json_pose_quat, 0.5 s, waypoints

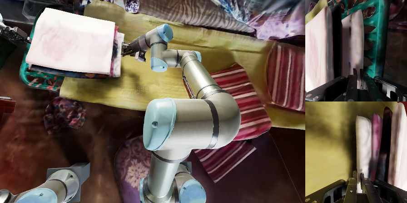R 695 5 48, 6 67 -74, 7 74 67, 9. L 737 479 64, -7 -67 -74, 6 74 -67, 9. Camera 278 -71 836, 17 -11 -98, -2 -99 11
{"right": {"position": [0.695, 0.005, 0.048], "rotation": [0.018, 0.042, 0.932, 0.360], "gripper": 0.009}, "left": {"position": [0.737, 0.479, 0.064], "rotation": [0.020, -0.042, -0.932, 0.359], "gripper": 0.009}}

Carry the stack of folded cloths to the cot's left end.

{"right": {"position": [0.695, 0.005, 0.040], "rotation": [0.017, 0.042, 0.926, 0.374], "gripper": 0.000}, "left": {"position": [0.737, 0.480, 0.057], "rotation": [0.020, -0.042, -0.928, 0.370], "gripper": 0.000}}
